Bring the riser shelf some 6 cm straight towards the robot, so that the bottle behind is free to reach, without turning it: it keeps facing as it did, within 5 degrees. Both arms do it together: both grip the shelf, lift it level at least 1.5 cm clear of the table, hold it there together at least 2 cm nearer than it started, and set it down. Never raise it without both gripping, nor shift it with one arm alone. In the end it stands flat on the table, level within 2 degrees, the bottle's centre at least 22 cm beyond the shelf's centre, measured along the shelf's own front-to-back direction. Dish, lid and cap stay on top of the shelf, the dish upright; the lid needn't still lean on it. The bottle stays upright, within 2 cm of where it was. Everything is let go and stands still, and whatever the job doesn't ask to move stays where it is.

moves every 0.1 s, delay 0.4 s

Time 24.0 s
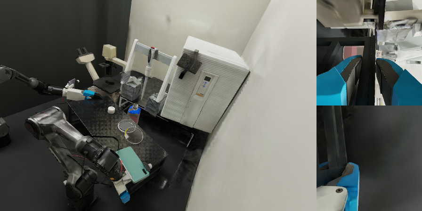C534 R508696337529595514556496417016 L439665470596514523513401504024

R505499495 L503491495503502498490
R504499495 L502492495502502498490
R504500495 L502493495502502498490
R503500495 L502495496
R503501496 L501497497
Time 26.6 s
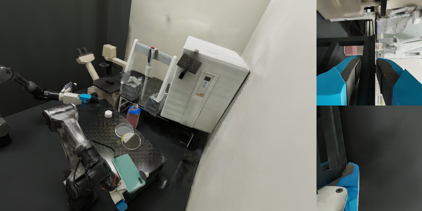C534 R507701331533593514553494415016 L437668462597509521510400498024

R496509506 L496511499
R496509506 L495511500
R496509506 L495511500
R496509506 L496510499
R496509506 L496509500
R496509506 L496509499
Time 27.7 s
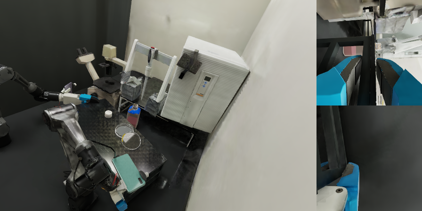C534 R507701331533593514553494415016 L437668462598507521508400497025

R482509517503492505500 L501502492482501498518
R480509516502493506500 L498504493481500498507
R476508512501495508500 L490506498481498499500
R472508510501497511500 L484509502480496499500
R469509507501498512500 L480510505479494500500
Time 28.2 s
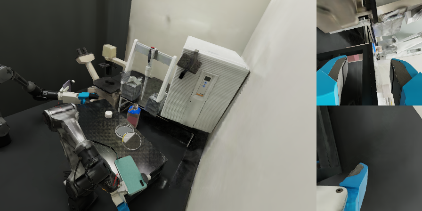C534 R511700328537592510546491412059 L435667465597507524511402482080

R466509505500498513500 L480513504478494500500
R467511506500496513500 L484516503478495500500
R468511507500495512500 L489520501478496500500
R470513510501493511500 L495522498478497500500
R471514513501491510500 L499522496478498500500
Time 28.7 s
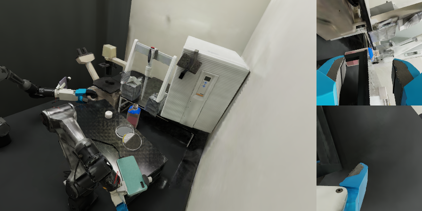C534 R510698326535593506539492408059 L428662469596506529511403481084

R472515513501489510500 L501523495478498500500
R473515513501489509500 L501524496478498500500
R473515513501489509500 L501525497478498500500
R473515513501489509500 L501525498478498500500
R474514514502490509500 L501523499480498500500
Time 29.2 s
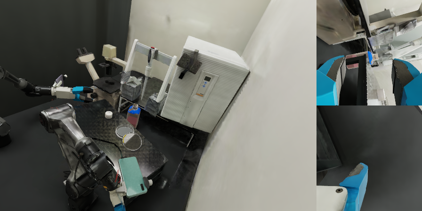C534 R509697324533594504533492406060 L424661470595505532512402481084

R477513515503492508500 L500521501482498501500
R481511515504494506500 L499519505485497501500
R488507512503497504500 L498517508487496502500
R494503507502499502500 L497517510490496503500
R499501503 L496514510492496502500
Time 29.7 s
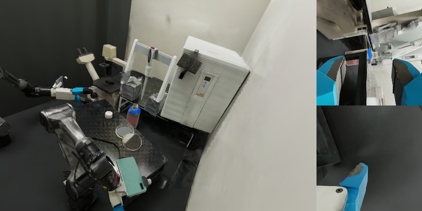C534 R506698323530595503538491408060 L425662468595506530511401488084

L497509507495497501500
L498504504
L499502503
L499501503
L499500502
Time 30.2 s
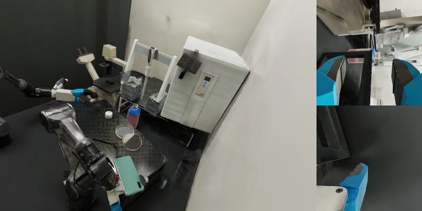C534 R502700326525597507543495410060 L425666468594511531512401498084

L499499502
L499498502
L499498501
hold
hold
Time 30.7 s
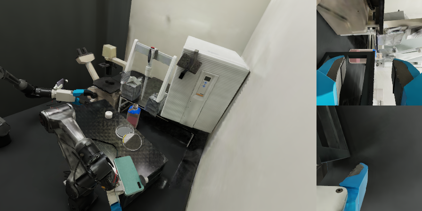C534 R502700326525597507542496410060 L425667469594512532512401500084

hold
hold
hold
hold
hold
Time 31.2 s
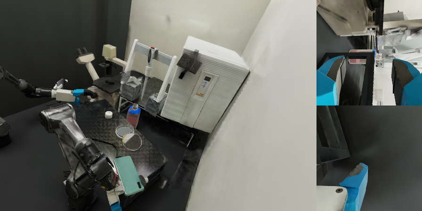C534 R502700326525597507542496409060 L425667469594512532512401500084

hold
hold
hold
hold
hold
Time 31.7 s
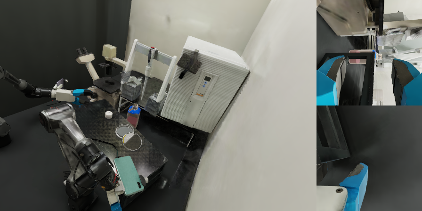C534 R502700326525597507542496409060 L424667469594512532512401500084

done
